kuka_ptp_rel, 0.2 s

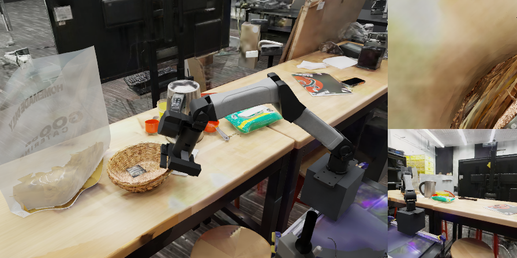R joints 56 142 128 -53 2 -85, 358 446 43, 25 30 -92, 58 72 39, 61. Camera -287 938 679, 63 -58 -52, -68 -73 0

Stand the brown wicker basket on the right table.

PTP_REL {A1 -0.12, A2 0.01, A3 -0.21, A4 0.37, A5 -0.03, A6 -0.01}
GRIP(15.4)
